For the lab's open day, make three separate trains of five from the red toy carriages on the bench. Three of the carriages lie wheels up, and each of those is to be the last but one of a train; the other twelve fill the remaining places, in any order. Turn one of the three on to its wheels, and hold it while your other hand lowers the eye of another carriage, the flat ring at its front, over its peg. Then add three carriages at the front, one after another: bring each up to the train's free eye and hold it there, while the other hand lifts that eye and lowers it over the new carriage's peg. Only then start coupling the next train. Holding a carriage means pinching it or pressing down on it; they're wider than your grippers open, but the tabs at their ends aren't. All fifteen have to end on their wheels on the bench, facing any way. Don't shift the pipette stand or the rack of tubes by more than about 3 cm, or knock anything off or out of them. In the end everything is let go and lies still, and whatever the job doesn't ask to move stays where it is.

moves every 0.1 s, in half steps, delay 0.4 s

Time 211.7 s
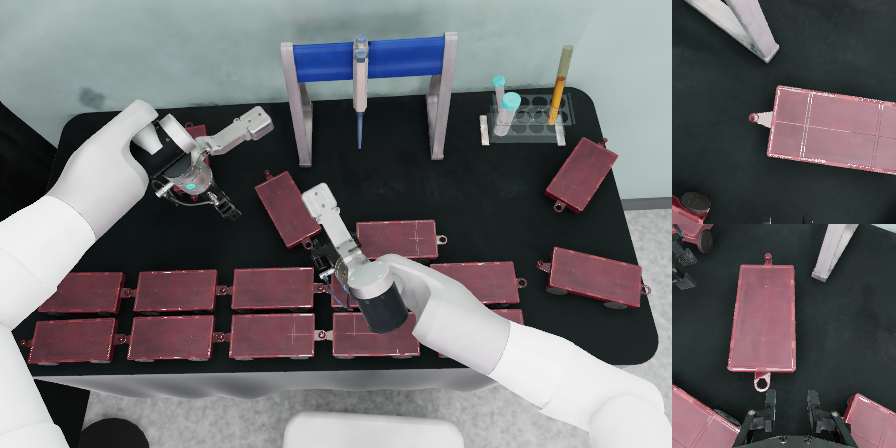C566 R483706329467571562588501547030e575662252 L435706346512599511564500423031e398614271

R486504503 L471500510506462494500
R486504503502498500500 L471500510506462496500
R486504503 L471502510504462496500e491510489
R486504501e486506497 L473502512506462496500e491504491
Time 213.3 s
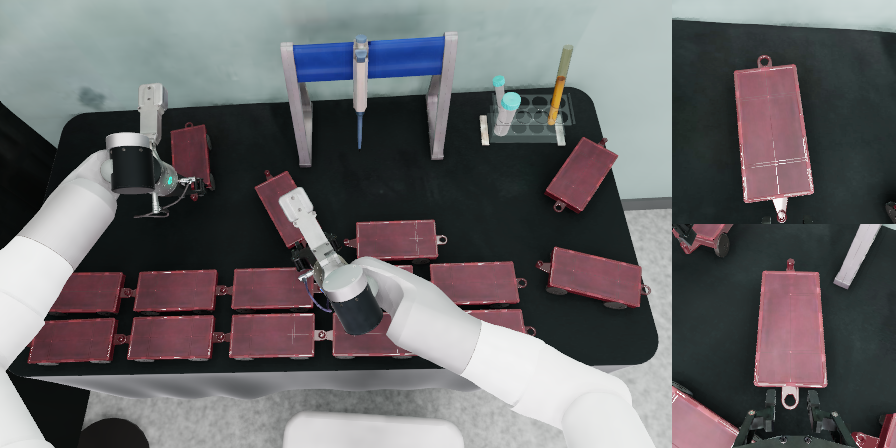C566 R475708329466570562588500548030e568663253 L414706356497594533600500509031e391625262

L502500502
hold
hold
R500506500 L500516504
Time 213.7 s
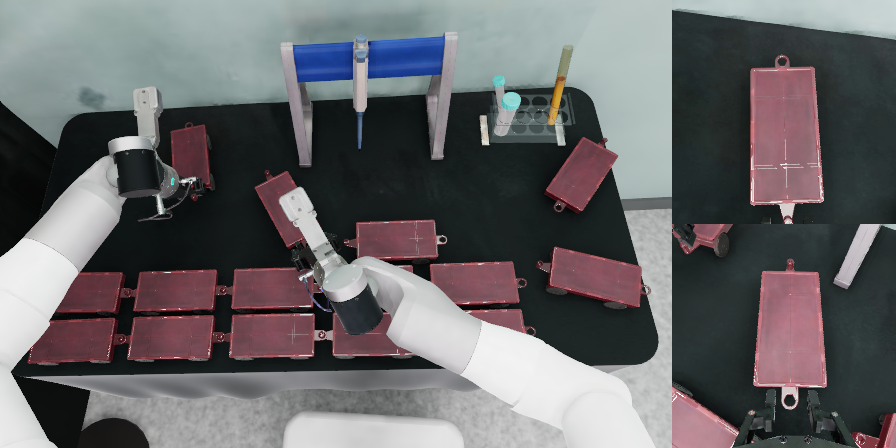C566 R475708329466570562588500548030e568663253 L413708356494594534599500517031e391626262

R498512500 L500532506
R498514498 L498534504
R498516496 L498528502
R498518498 L498524504
R498516496 L498518502
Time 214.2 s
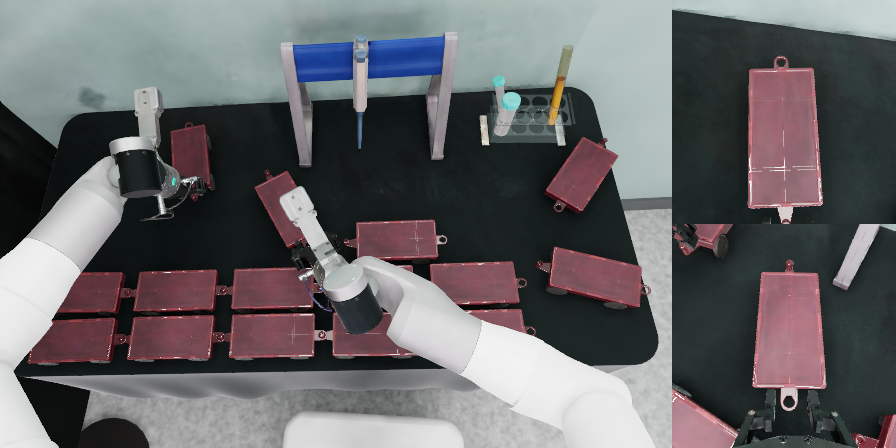C566 R475708329466570563588500547030e568663253 L414710357495594534599499517031e392626262

R498514496 L500510500
R496516496
R498514496
R498514496
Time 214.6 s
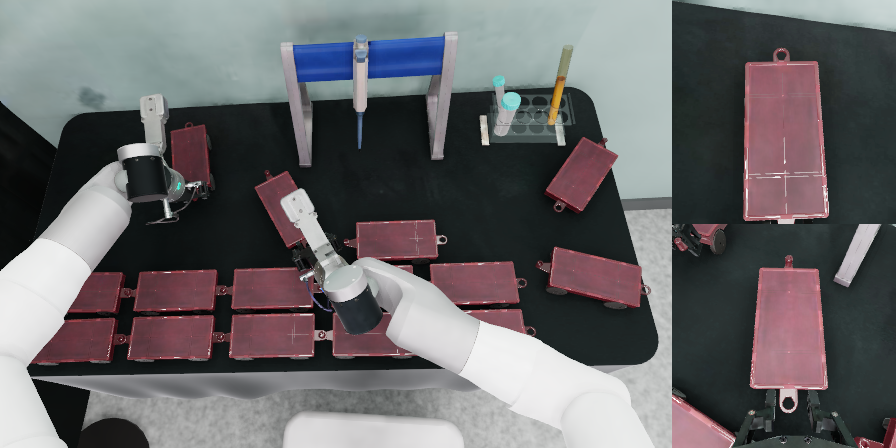C566 R475710330466570563588500547030e567663253 L413715358495594534599499517031e394628263

R498514498
R498514498
R498510496
R498506496
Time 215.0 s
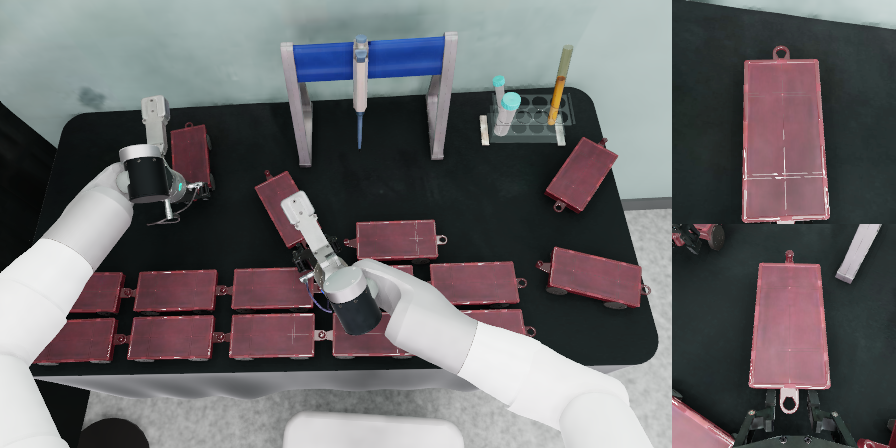C566 R474713330466570563588500547030e567663253 L414716358495594534599499517031e394629264

R498504496
R498504496
R498502496
R498502496
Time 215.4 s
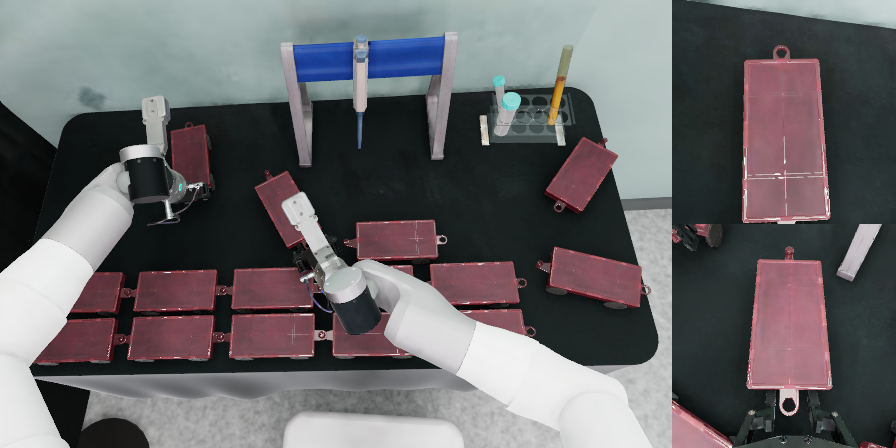C566 R474714330466570563588500547030e567663253 L413716358495594534599500517031e395629264

R498502496
hold
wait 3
R500500500500502500470 L500500500500500500470
R500500500500502500470 L500498500500500500470
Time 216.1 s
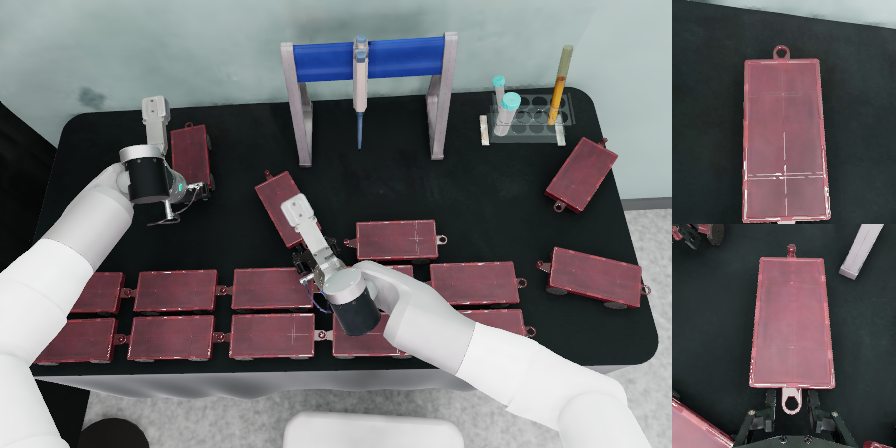C566 R474715330466570562588500548030e567663252 L413716358494594534599500517031e395629264

R500500500500500500481 L500498500500500500481
R502500502500500500483 L500500500500500500485
R500500502500500500483 L500500500500500500485
R502500502500500500483 L500498500500500500485
R502488502500494500490 L494488496500508500490
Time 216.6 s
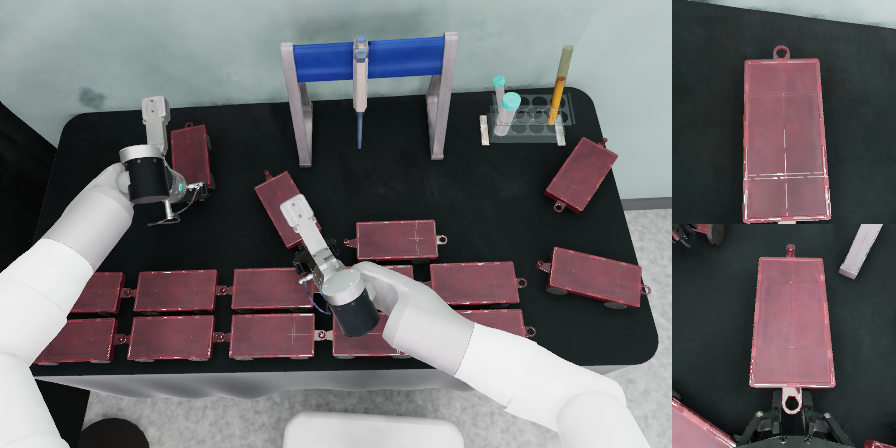C566 R474715330466570563588500547018e566663252 L413716358494594534599500517017e394629263

R502476502500486500490 L489478491500514500490
R504478504500476500490 L479480486500522500490
R504490504502472500490 L476490482500528500490
R511498507504468498490 L468496476500532502490
R508498505502464498490 L468498474500534502490
R513496511502466498490 L468498472500536500490
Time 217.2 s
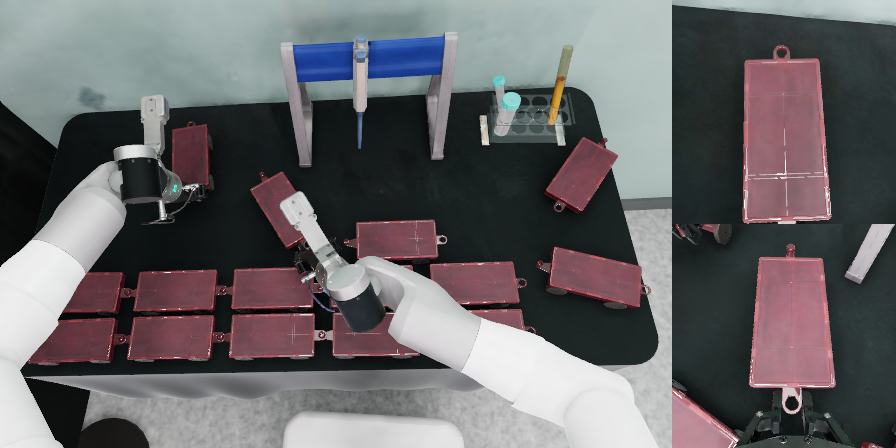C566 R473713329461571559584501554018e569661254 L413714356498594534600499509017e392627262

R511496509504466498490 L468498472500536500490
R509498507504464498490 L466496475500534502490
R511500509502464498490 L468496474500534500490
R513498511502466498490 L468496476500534500490
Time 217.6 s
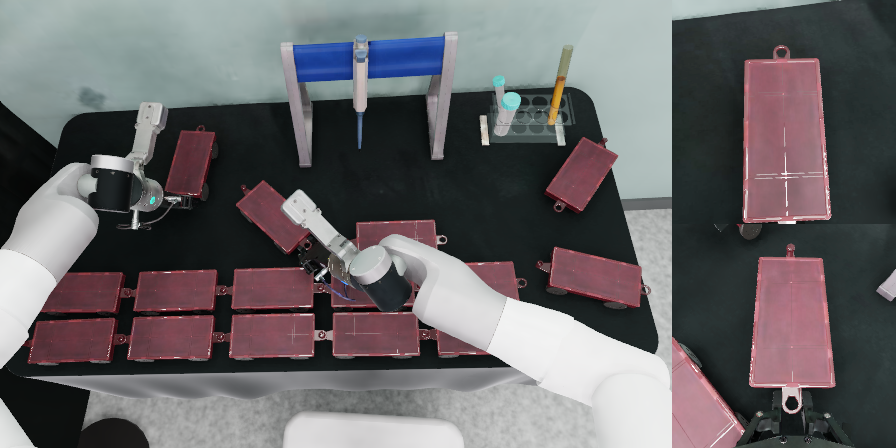C566 R474712329447571548568502573018e576654259 L408713352506594534599500484017e387623258

R513498511502466498490 L464498477500534502490
R509500509502466498490 L466496477502534502490
R507500509504466498490 L466494477502534500490
R504498506502464500490 L464494475500534500490
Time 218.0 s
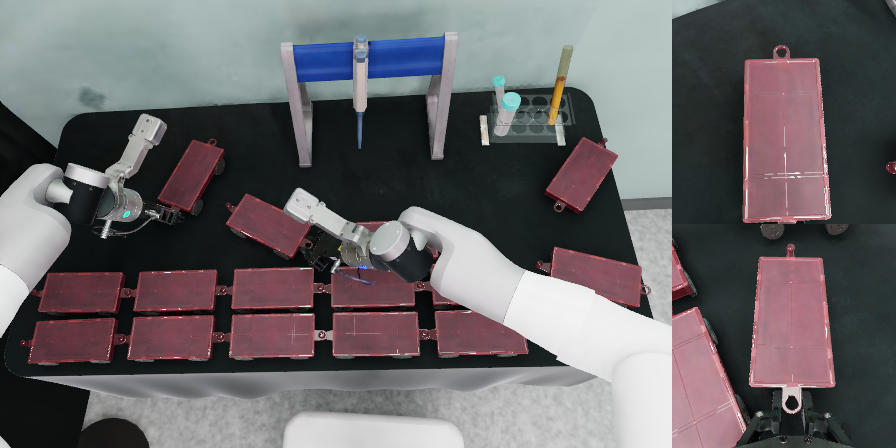C566 R474712328436570532546502589018e579646264 L403713346515594531591499458016e384619255

R507500508502464500490 L464492477500534502490
R507504509502472498490 L466492477500534502490
R505510508502480498490 L468492476500534500490
R502512504502488500490 L468494478500534500490
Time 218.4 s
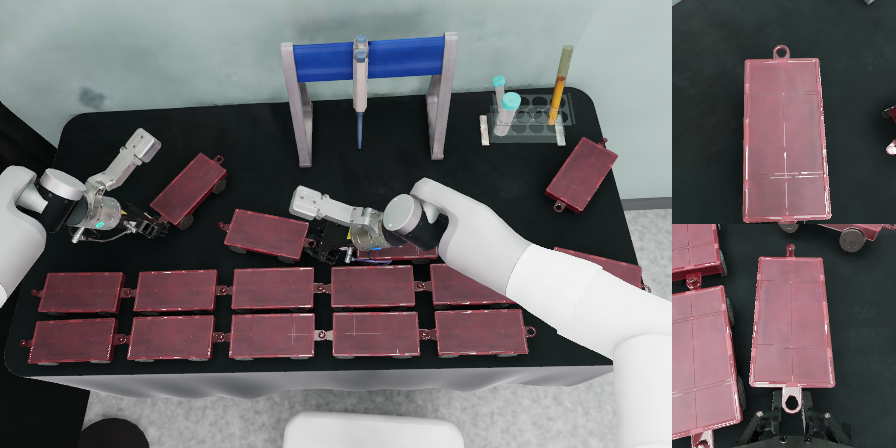C566 R475712329430570515522501598018e577639269 L398713341523594526576499435016e382616253

R502516502502494500490 L471494482502534502490
R500510500 L477494484502534502490
R498506498 L481496483500536500490
L481496487500536500490
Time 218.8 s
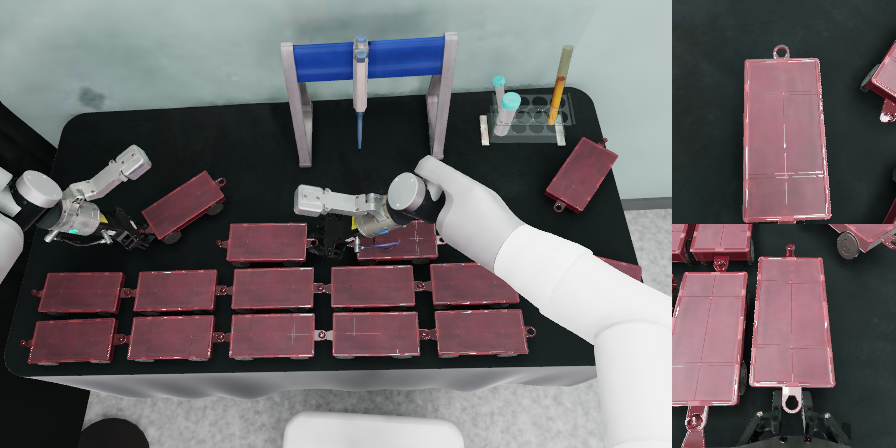C566 R476713329429570502503500600018e572637272 L392712336529594519556499417016e382615252

L481498487500534502490
L487500493500518502490
L492500495500518500490
L491498491500530500490
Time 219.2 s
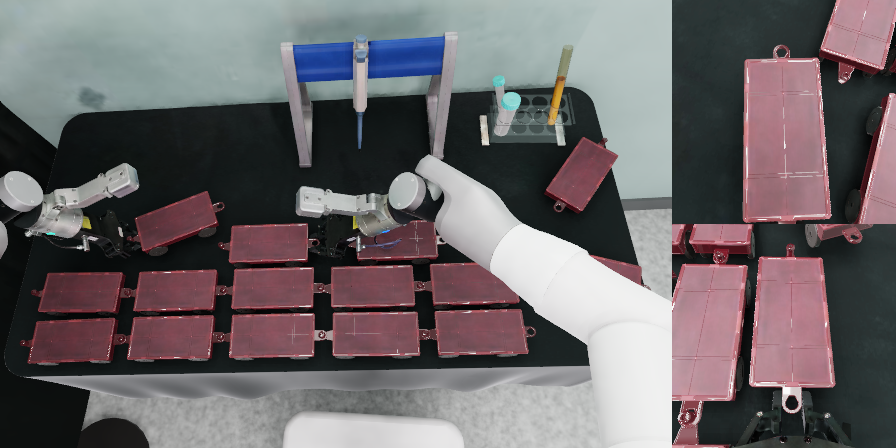C566 R477714330429570501501500600018e570637272 L388711332533594511532500405016e383615254

L490500495500522502490
L500504498500512500490
L508508495498512500490
L512510495498514500490
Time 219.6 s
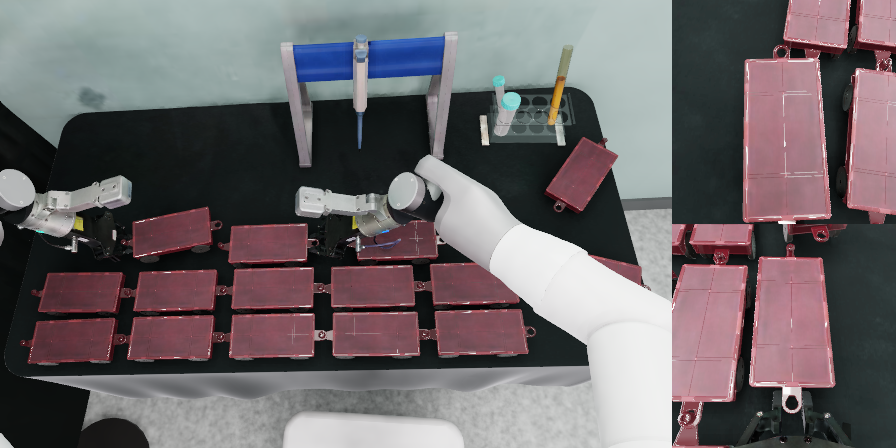C566 R477714330429570501501500600018e570637272 L386710330535594505513501401016e385616257

L508506497500508500490
hold
hold
hold
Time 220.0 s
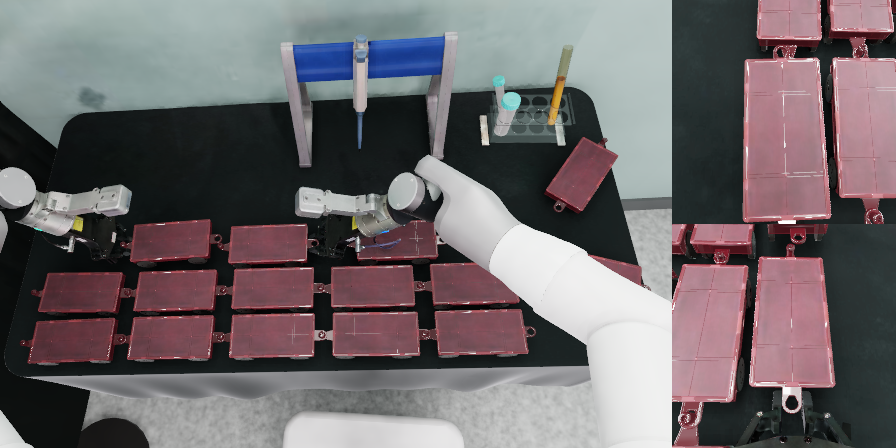C566 R477714330429570501501500600018e570637272 L386711329535594501502500400016e387618260

hold
L496502498
L496504496
L496506498
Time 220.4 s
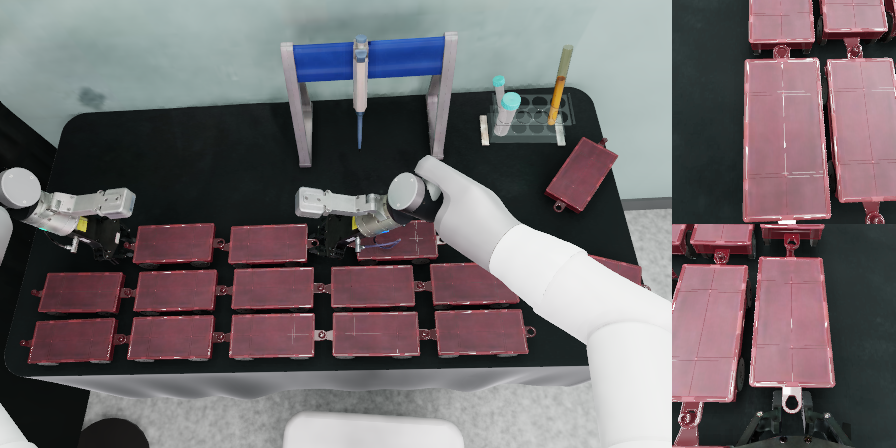C566 R477714329429570501501500600018e570637272 L387712329535594500499500400016e388618260

L498508498
L502510500
L506512502
L504514502
L504514502
L504510502
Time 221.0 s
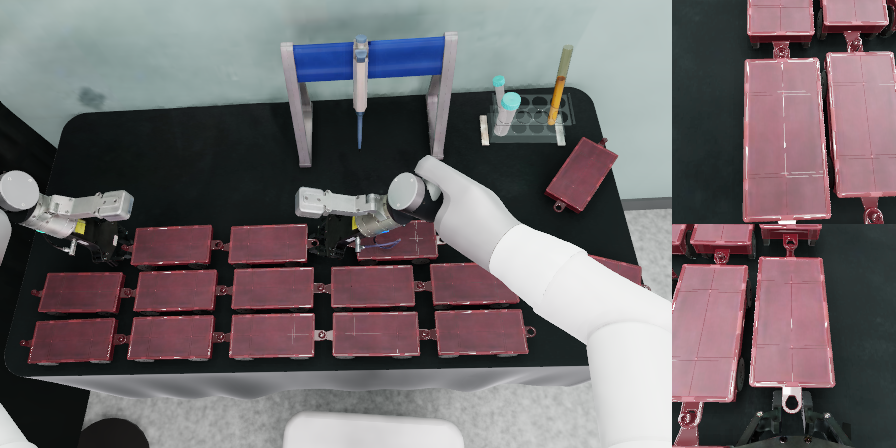C566 R477714329429570501501500600018e570637272 L386713328534594500500500400016e388619260

L504504502
L504500502
L504500502
L504500502
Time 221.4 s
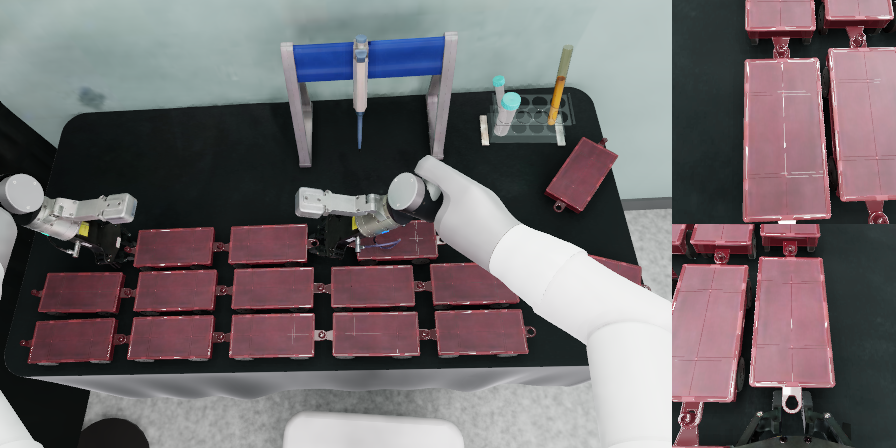C566 R477714329429570501501500600018e570637272 L386715328534594500500500400016e389620261

Le505494508
hold
hold
hold
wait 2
